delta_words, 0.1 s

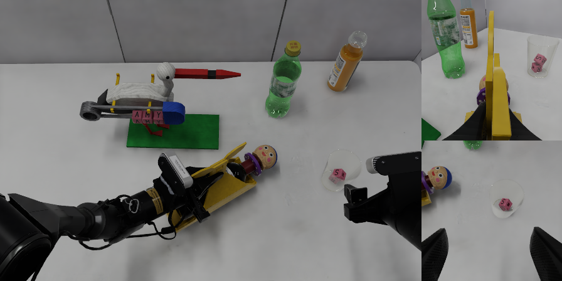R 266 624 235, -9 76 64, 99 -1 15, 69. L 8 742 310, 81 27 52, 53 4 -85, 8. Camera 879, 0 89 46, 100 0 0

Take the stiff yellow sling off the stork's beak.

R right 0 tipaway 0 open 1 L left 8 down 6 away 6 tipnear 1 ccw 3 tipright 3 close 8
